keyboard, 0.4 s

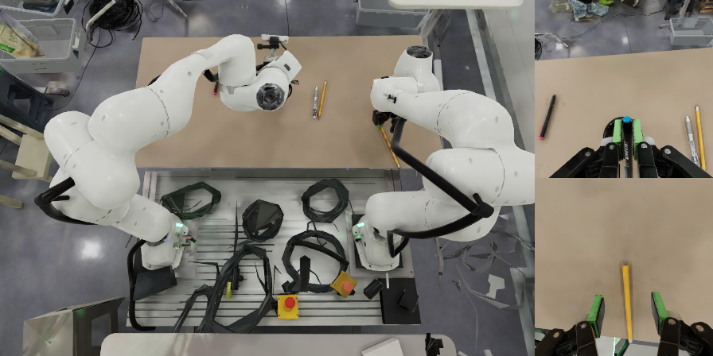R 435 1102 569, 4 98 -17, 96 1 28, 50. L 14 916 690, 4 66 75, 100 0 -5, 9. Camera 1150, -1 95 31, 100 1 0

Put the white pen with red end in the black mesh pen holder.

L> a7 r6 w36 i11 q3 x9
